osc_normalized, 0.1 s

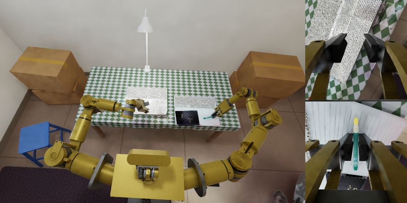R 509 -543 36, -7 24 -97, -96 -27 0, 9. L 485 51 187, 40 -20 -89, -86 -42 -29, 30. Camera -122 -13 1330, 50 1 -86, 5 -100 1

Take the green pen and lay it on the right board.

[0.006, -0.005, 0.039, 0.003, -0.001, -0.003, 0.29, 0.000, 0.000, 0.000, 0.000, 0.000, 0.000, 0.30]
